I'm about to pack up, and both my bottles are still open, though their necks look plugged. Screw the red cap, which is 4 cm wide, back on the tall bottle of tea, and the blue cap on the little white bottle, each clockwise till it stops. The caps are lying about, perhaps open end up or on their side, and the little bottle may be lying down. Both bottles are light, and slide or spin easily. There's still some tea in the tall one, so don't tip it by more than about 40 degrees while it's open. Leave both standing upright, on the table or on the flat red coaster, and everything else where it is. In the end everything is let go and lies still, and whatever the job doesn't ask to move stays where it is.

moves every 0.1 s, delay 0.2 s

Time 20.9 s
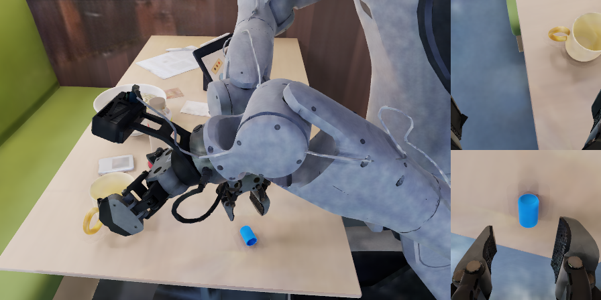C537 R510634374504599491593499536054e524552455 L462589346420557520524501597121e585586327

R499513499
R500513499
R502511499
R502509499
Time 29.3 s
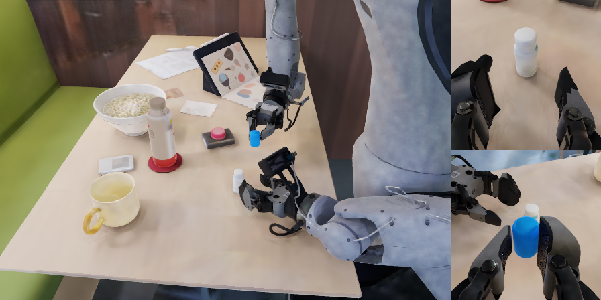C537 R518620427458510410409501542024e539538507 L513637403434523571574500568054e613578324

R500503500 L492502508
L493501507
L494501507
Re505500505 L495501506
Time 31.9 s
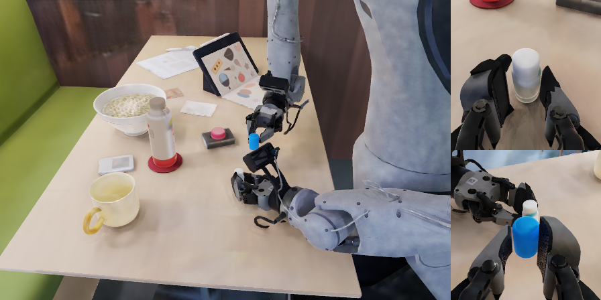C537 R517621425458510410410501543024e540541507 L507638409434523571573500568025e607581329

R486500473498500501490
R488500476498499501490e496511490
R491501480498499501490e499510493
R492501485
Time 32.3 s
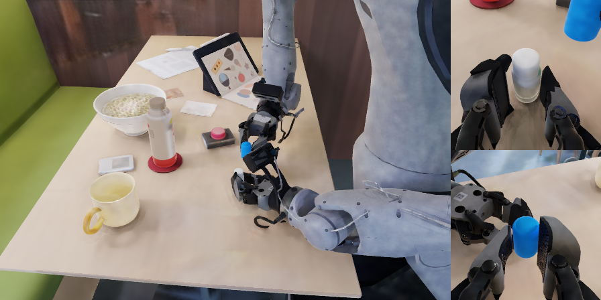C537 R512622415457508410410501543024e538544503 L507638409434523571573500568025e607581329

R494503488
R495503490
R496502492499500500490
R498504495
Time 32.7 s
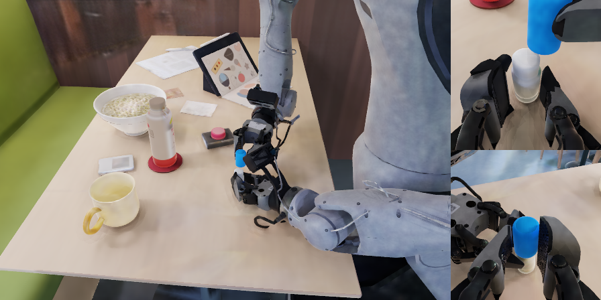C537 R509623411457507410410500543024e537547501 L507638409434523571573500568025e607581329

R499506497
R499507498
R499504499
R500505500
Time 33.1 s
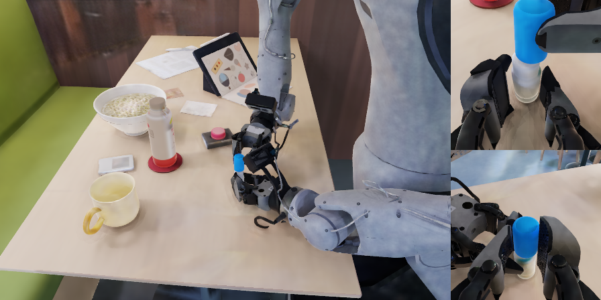C537 R508624409458506410409501542024e536549499 L507639409434523571573500568025e607581329

R500506500
R500505500
R500503501
hold
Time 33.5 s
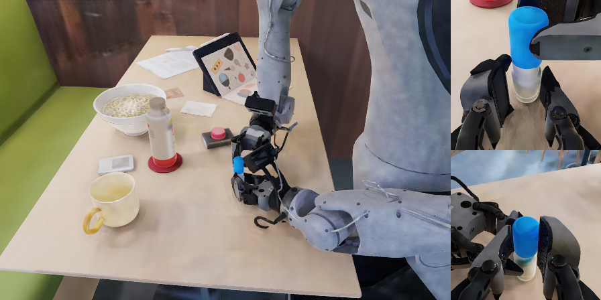C537 R508626408458506410409501542024e536550498 L507639409434523572574500568025e607581329

hold
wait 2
R500501501500500500524
R500501501500500500524
R500500500500500500520
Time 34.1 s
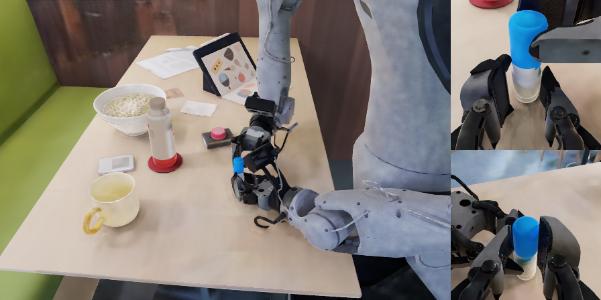C537 R508626409458506410410501543027e536550498 L507639409434523571573500568025e607581329

R500499499500500500505
hold
hold
hold
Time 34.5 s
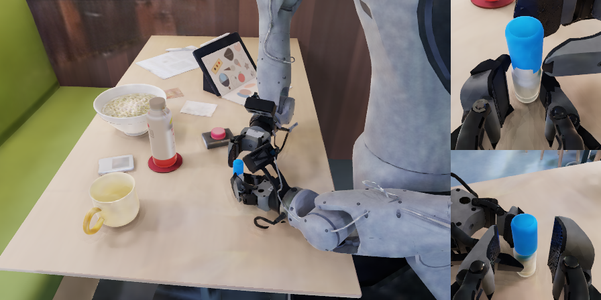C537 R508626409457506410410501543047e537550498 L507639409434523571573500568025e607581329

R503499506
R506499512
R508498518503500499500
R509497520506500498500
R505493514511500496500
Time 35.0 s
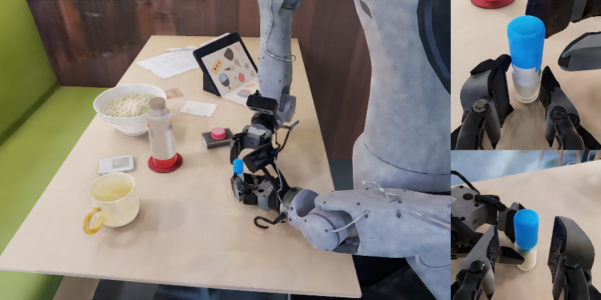C537 R511626413458508410410501543047e537547500 L507639409434523571573500568025e607581329

R501491505515499495500
R497486499516498495500
R496487499517498494500e500461512
R496486498517499494500e501463509
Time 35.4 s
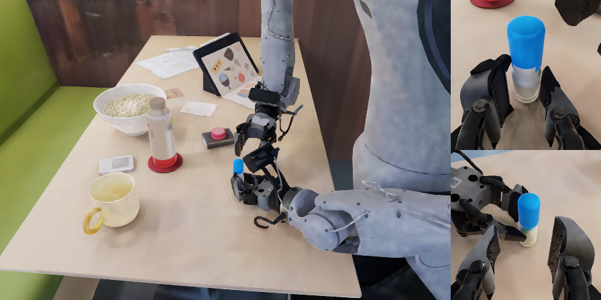C537 R512624416460530413409499541047e537535506 L507639409434523571573500568025e607581329

R496484497516499495500
R497485496516498494500
R497487496516498494500
R498487495517498495500
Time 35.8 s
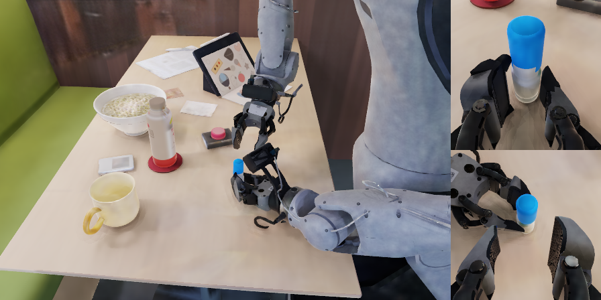C537 R512621416466556424408498540047e535520507 L507639409434523571573500568025e607581329

R498487494517497495500
R497486492516497495500e493473485
R496486492517497495500e493476483
R497487491516497494500
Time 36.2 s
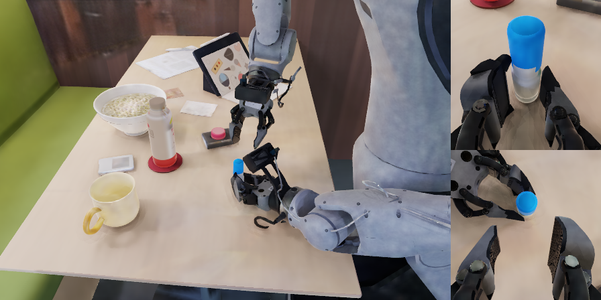C537 R511618416474577442407497538047e532507501 L507639409434523571573500568025e607581329

R497487491516497494500
R495490492517497495500
R494491490517497495500
R494495489517497495500
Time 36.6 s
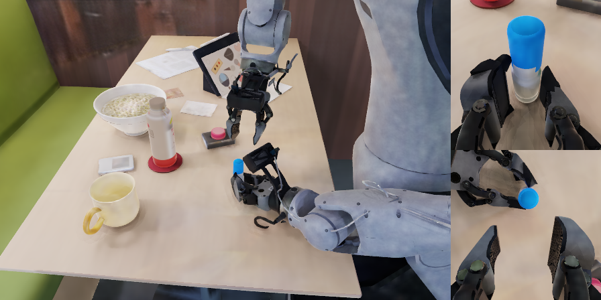C537 R511614414486593466406499535047e527499489 L507639409434523571573500568025e607581329

R494497489515497496500
R496498491510498497500e492501478
R496501493509498497500e493505480
R498504494511498496500
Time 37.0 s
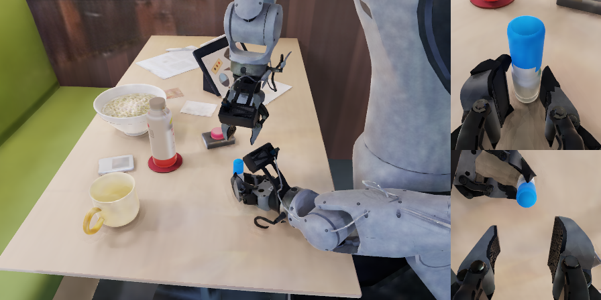C537 R509613411492598484405498532047e523496477 L507639409434523571573500568025e607581329

R498504493510498496500
R499503493507499497500
R499504495507499498500
R500502496504499499500
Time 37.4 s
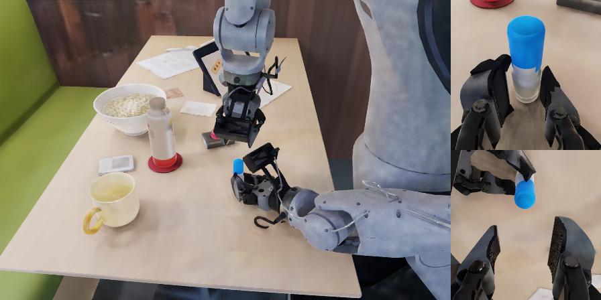C537 R508614410498600498405499531047e521497469 L507639409434523571573500568025e607581329

R500501496
hold
hold
hold
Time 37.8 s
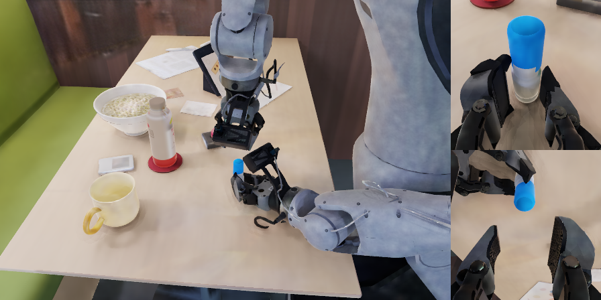C537 R508615410499600501405498530047e520498465 L507639409434523571573500568025e607581329

R500502498500497499500
R500504498500494499500
R500509498500490500500
R500513499500487500500
R501514500500490500500
R500514500500495500500
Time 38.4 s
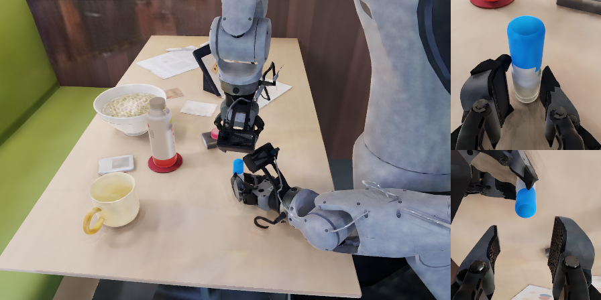C537 R508618408500600501401500516047e520499463 L507639409434523571573500568025e607581329

R500510500
R500508501
R500508501
R500508501
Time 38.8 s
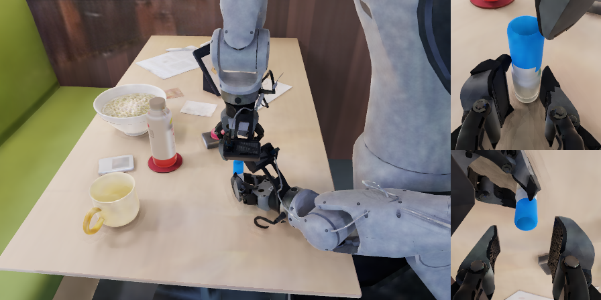C537 R508622408500600500401500512047e519502461 L507639409434523571573500568024e607581329

R500508501
R500506501
R500505501
R499506500
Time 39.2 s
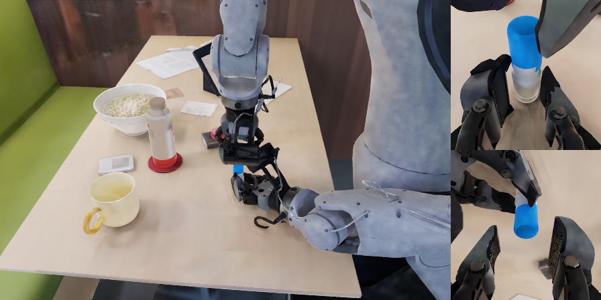C537 R509625408500600501401500512047e518504461 L507639409434523571573500568024e607581329

R499504501501499501460e499507503
R500502501501499501460e499505503
R501500499499500500467
R500500499499500500478
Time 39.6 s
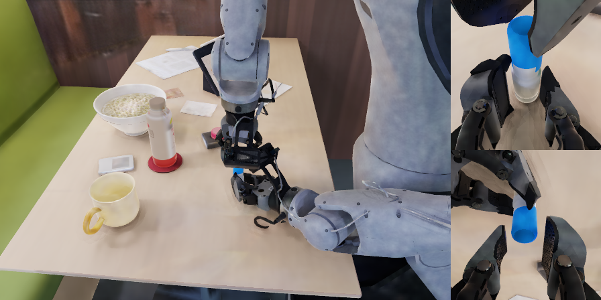C537 R508626409499600502401499511023e518505461 L507639409434523571573500568024e607581329

R500500499500500500478
R500500499500500500478
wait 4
R501500499500508500490
R501501499500516500490
R501502499499523499490
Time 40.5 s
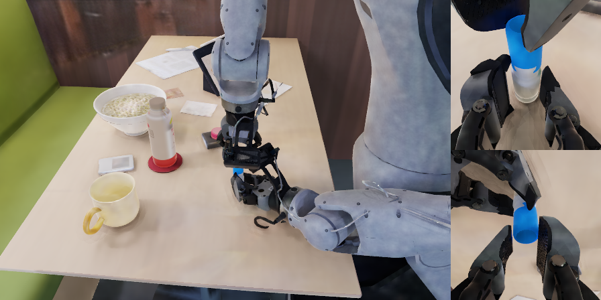C537 R508626409499600502402498520023e518507462 L507639409434523571573500568024e607581329

R501502500499528499490
R501502499499529500490
R501502499500528500490e499520517
R501502499500528499490e500523518
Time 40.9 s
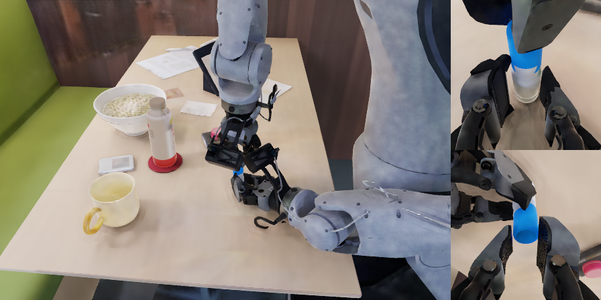C537 R508627409499600502415498553023e517511466 L507639409434523571573500568024e607581329

R502503499499530499490
R501503499499529500490
R501503499499528500490
R501502499499529499490
